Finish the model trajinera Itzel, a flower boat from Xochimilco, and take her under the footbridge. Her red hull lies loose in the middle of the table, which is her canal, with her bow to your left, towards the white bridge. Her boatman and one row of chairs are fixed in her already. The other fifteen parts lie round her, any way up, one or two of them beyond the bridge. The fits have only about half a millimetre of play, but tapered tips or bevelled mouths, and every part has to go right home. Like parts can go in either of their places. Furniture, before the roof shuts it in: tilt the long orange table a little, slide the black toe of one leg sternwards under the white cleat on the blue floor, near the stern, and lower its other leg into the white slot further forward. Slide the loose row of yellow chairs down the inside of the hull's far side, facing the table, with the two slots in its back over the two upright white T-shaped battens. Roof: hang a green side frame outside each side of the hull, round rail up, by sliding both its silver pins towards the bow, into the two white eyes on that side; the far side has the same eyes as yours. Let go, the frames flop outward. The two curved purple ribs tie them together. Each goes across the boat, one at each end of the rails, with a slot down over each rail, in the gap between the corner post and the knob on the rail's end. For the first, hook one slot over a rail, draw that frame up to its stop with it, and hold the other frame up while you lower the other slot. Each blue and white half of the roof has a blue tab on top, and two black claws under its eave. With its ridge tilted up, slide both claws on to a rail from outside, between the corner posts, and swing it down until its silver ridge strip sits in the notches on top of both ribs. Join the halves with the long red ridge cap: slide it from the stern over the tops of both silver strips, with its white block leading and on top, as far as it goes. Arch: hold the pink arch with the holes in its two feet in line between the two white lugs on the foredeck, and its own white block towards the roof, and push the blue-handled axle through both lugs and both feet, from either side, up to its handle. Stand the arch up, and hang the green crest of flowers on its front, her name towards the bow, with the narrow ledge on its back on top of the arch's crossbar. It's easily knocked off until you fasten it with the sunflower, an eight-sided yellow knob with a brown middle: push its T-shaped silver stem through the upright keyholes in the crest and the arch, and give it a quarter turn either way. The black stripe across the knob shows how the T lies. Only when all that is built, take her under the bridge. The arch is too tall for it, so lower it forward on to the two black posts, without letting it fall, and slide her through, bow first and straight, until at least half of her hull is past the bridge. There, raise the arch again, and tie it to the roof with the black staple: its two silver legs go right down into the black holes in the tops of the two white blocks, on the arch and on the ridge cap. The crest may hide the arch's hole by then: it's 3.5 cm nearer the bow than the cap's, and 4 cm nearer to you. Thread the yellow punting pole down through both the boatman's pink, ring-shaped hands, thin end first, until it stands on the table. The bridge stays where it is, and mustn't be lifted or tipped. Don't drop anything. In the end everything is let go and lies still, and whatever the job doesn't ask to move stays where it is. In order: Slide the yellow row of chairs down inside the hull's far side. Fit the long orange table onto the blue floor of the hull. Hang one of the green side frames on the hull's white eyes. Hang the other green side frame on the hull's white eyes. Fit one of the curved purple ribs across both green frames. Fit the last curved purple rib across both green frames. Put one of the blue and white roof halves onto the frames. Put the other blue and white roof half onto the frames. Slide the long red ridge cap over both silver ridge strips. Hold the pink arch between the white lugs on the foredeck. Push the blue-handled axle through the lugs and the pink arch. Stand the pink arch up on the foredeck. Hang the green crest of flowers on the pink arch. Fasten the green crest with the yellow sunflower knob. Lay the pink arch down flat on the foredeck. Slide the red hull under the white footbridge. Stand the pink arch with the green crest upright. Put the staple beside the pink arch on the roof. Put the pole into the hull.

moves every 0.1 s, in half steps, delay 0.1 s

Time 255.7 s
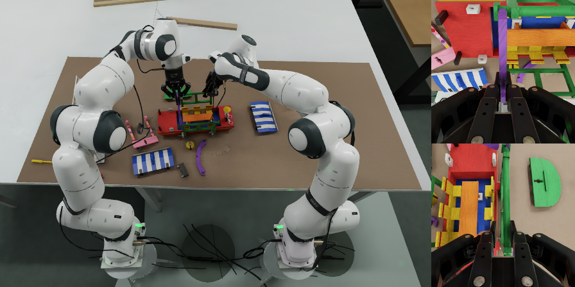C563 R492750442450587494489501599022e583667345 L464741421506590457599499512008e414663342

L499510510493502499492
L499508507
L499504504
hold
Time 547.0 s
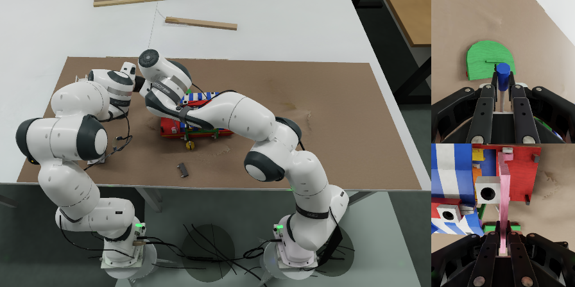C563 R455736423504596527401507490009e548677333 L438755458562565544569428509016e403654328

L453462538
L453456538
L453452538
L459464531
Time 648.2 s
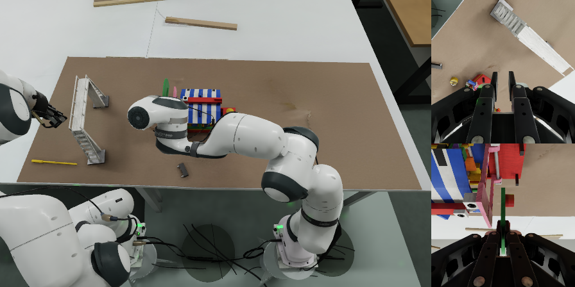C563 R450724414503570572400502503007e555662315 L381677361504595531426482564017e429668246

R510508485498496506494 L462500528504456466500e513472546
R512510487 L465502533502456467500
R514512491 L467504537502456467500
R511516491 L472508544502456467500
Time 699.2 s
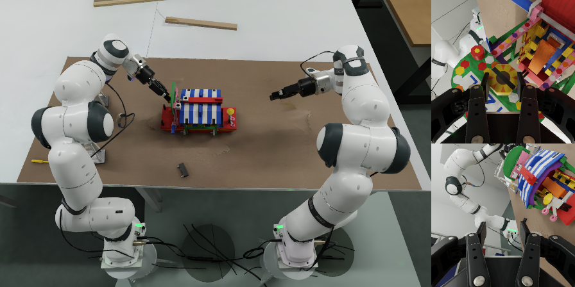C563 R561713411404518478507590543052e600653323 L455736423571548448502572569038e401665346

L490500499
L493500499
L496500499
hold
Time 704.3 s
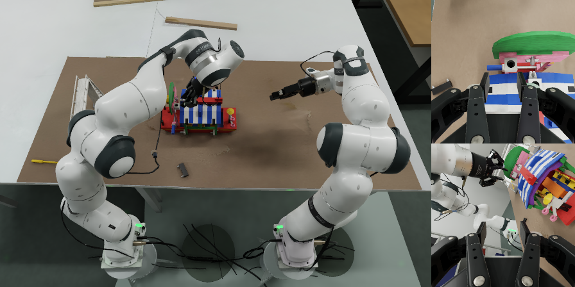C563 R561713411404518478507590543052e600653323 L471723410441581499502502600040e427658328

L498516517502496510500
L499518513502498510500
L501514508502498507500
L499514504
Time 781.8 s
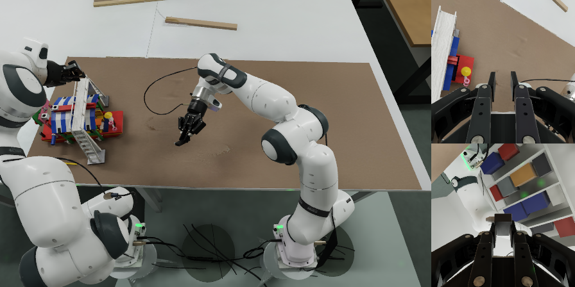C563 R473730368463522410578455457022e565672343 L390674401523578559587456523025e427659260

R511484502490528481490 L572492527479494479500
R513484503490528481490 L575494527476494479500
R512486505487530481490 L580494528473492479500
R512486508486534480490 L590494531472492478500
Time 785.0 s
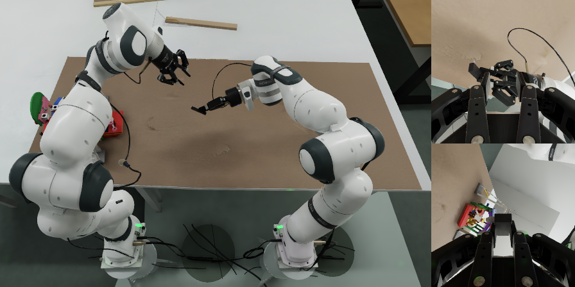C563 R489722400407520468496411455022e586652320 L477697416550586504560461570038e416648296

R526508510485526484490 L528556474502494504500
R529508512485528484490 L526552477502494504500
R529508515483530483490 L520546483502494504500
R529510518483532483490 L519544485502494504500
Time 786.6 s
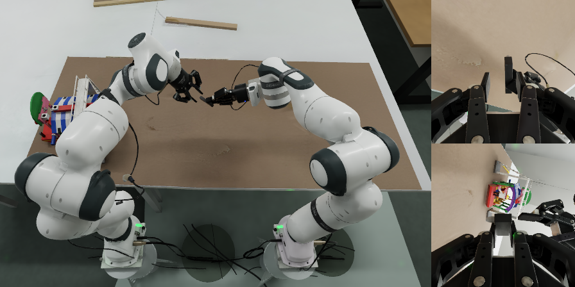C563 R496722411405531494472407476022e591649312 L488717412549587506560462571038e418648294

R502504489 L504502501
R502500494 L504502501
L504502501
L504502501
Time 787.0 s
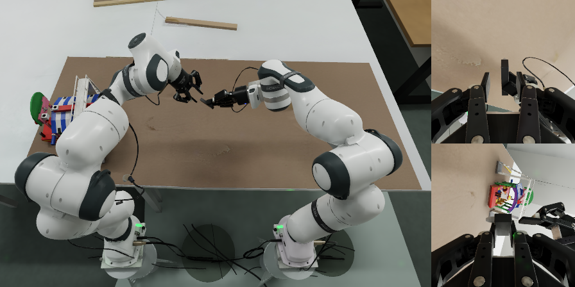C563 R497723409405532495470408477022e591649309 L488717412549587506560462571038e418648294

hold
hold
hold
hold
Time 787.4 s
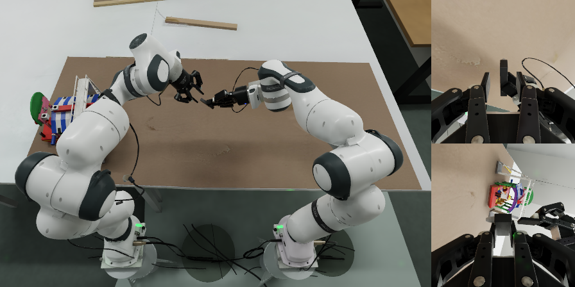C563 R497723409405532495470408477022e592649309 L489717412549587506559462572038e418648294

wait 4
L503508503
L510518504503502500500
L511518502
L510522501
L510522501
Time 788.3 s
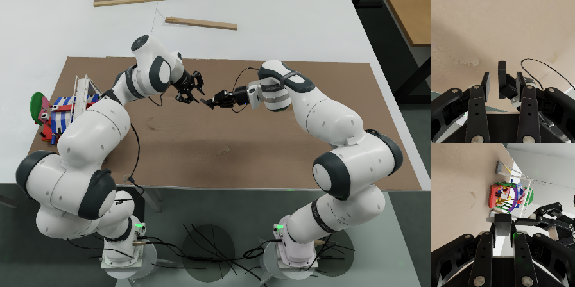C563 R497723409405532495470408477022e591649309 L490719412549587506558462572038e418648295

L507520501
L507520501
L507518501
L508520499
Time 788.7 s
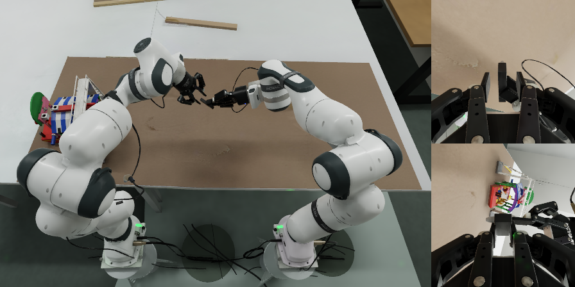C563 R496723409405532495470408477022e591649310 L491721413549587507558462572038e418648296

L507518498
L506518500
L503512500
L500508500
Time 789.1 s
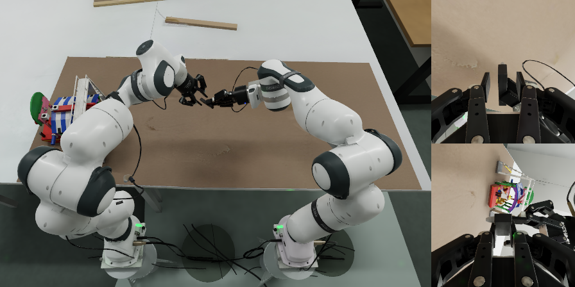C563 R496723409405532495470408477022e591649310 L493723413549587506558462572038e418648297

L499506499
L499504499
L499504499
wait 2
L499502499501502501462
L499502499501502501462
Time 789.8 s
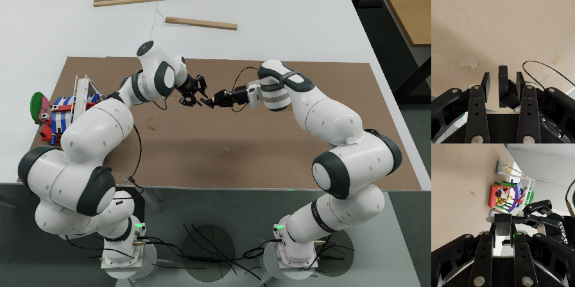C563 R496723409405532495470408477022e591649310 L493724413549587506558462572038e418648298

L499500499500502500463
L497500500500502500477
L497500500500500500488
L497500500500500500488
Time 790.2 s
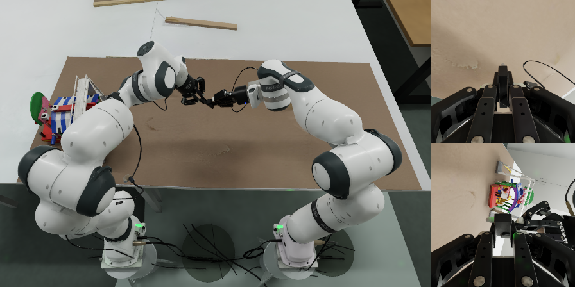C563 R496723409405532495470408477022e591649310 L493724413549587507559461571012e418648298

L497500500500500500488
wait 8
R501500499500500500514
R501500499500500500514
R501500499500500500514
R501500499500500500509
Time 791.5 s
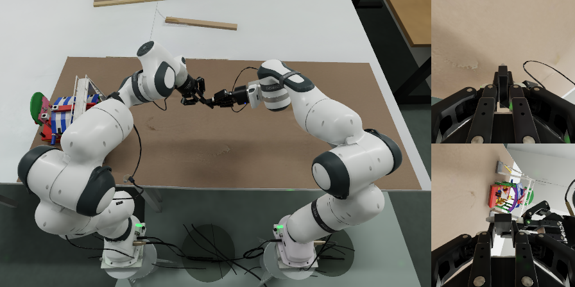C563 R496723409405532495470408477031e591649310 L493724413549587507559461571012e418648298

L504498498
L507496498
L507496498
L507496498
L506496500
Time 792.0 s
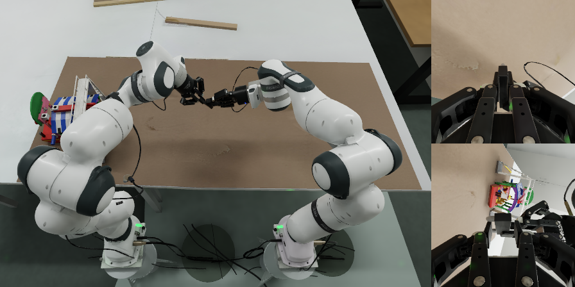C563 R496723409405532495470408477036e591649310 L492725413549587507559461571012e417648298

L504496498
L503496500
R517494499 L503496500
R533490499
R548484500
R560478502
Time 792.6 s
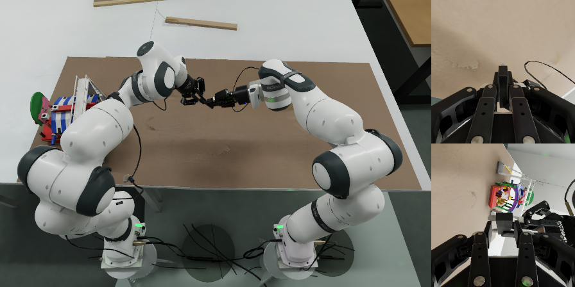C563 R498723409406532495470408476036e592649310 L493724413549587507559461571012e418648298

R569474500
R578472497
R588476495 L482488500499504501490
R596478494 L466474499500510503490
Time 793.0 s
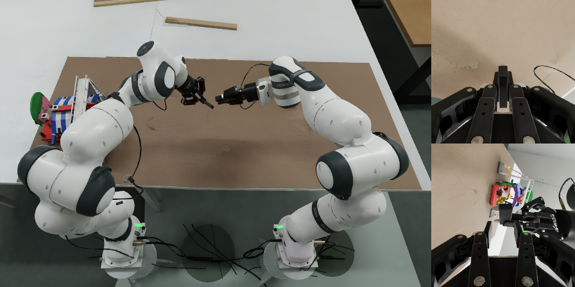C563 R507720411406532495470408475036e594648308 L493724413549587507559461571012e418648298

R600482492 L452462497499514504490
R602484494 L436452497500520506490
R600484492 L425444495502526507490
R600484492 L419442495502528507490
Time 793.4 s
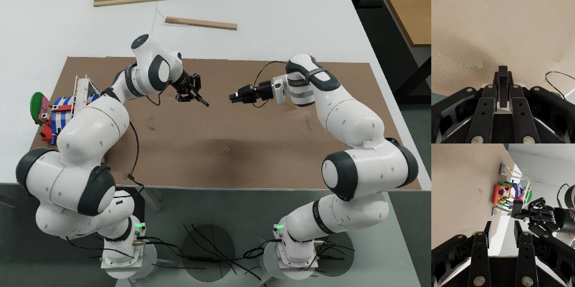C563 R522718411406532495470408475036e598648305 L487719413547588504564463568012e417648297

R573488493 L437454495500522506490
R573488493 L433464494500524506490
R576488493 L427470492500528506490
R588488495 L414470491500530506490
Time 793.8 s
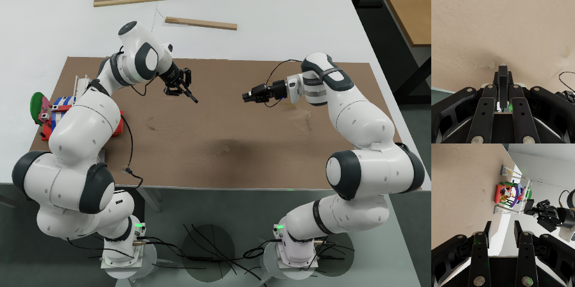C563 R535717411406532495470408476036e600648304 L477712413544590499572465561012e416648297

R572486497 L430476494500524503490
R572484500 L426478493500526503490
R572484503 L422482492500528503490
R580484504 L410482493500532506490
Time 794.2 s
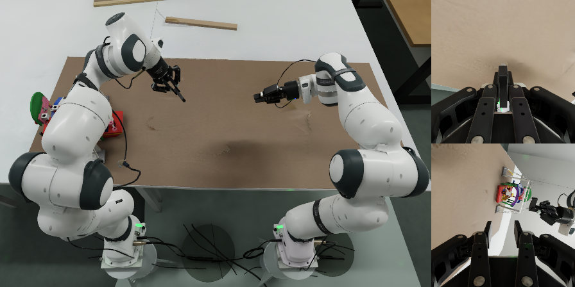C563 R546716410405532495470407477036e602648303 L465709412541591495579468553012e415648297

R563486505 L430486494500524503490
R556488507 L429488496500526503490
R547490507 L425492495499528501490
R549492508 L412492494497532503490
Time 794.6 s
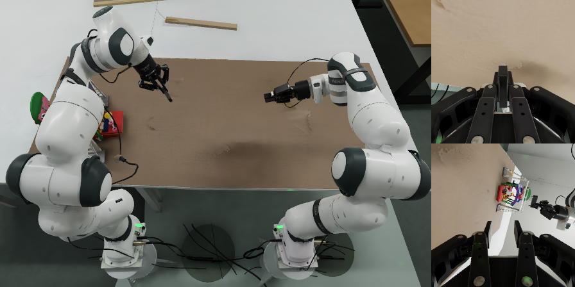C563 R556714410405532496470407477036e604648303 L454707411536593492585471544012e414648298

R539494510 L432494498497526500490
R526498513 L429494501497526500490
R513500512 L425496500499528501490
R506502511 L413496498497530503490
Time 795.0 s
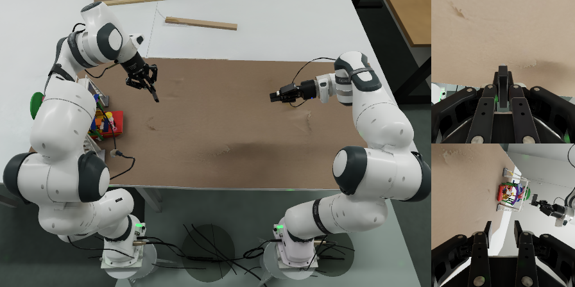C563 R561713410405532496470407477036e604648303 L442706411532594488590474535012e412647300

R505502510 L432496498497526500490
R505500510 L429496499497526500490
R505500510 L425498498497528500490
R503500508 L412500497499532501490
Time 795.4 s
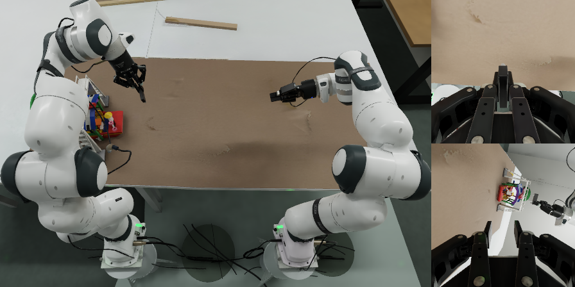C563 R561713410405532495470407477036e604648304 L430705410527595485594477526012e410647302

R502500504 L433500500497526500490
L431500500497526500490
L426500499497528500490
L412500497497530500490
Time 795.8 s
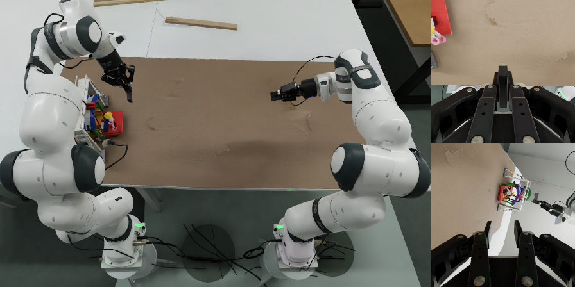C563 R561714411405532495470408477036e604648305 L419705410522596483597480516012e408647303

L432500498497524500490
L429502499497526500490
L425504498497528500490
L413504495496532502490
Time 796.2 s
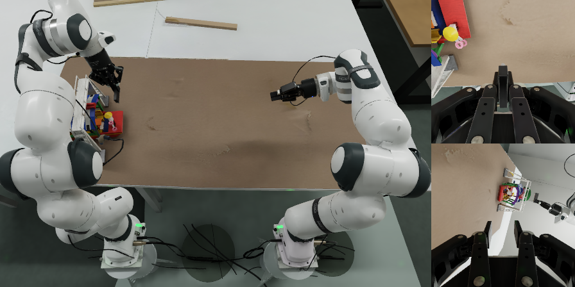C563 R561714411405532495470408477036e604648305 L407705410518597481598483506012e406648305

L433502497496526499490
L430504497496526499490
L425504498496528499490
L412506497496530502490
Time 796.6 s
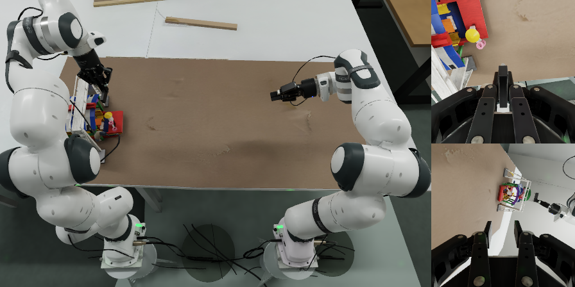C563 R561714411405532495470408477036e604648305 L395705409512597480599486496012e405648307

L432504498496524499490
L430506497496526499490
L425508498496528499490
L412508497496532502490
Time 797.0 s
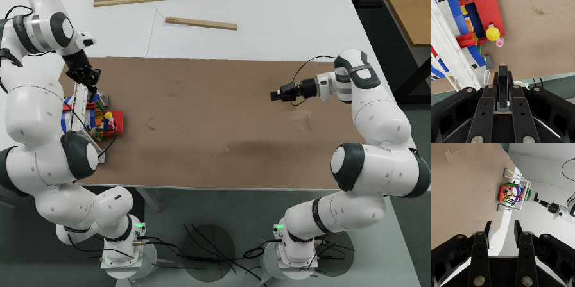C563 R561714411405532495470408477036e604648305 L384705409507597479598490486012e403648309

L433508497496526499490
L431510500497526500490
L425512500497528500490
L411514501499530501490
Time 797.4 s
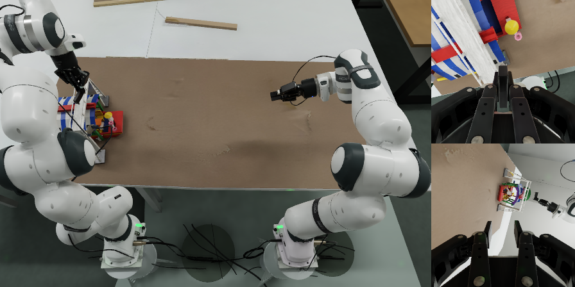C563 R561713411405532495470408476036e604648305 L372705408502597477597492475012e401648310

L431514506499524499490
L428518506499526499490
L422520506499528501490
L411522507499532504490
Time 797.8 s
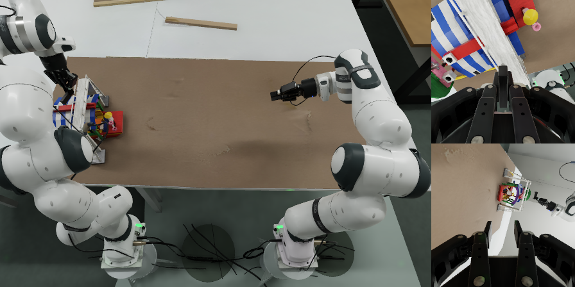C563 R561713411405532495470408476036e604648305 L361706407497597477594495466012e399649311

L431520506499526501490
L431530506499526501490
L427538504499528501490
L418546502499530501490
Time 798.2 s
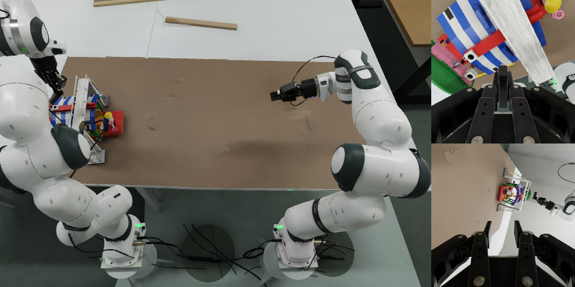C563 R561713411405532495470408476036e604648305 L349708408491597478590498456012e397649312

L439542499497524500490
L447546496497522500490
L454546497497520500490
L457548497497520500490
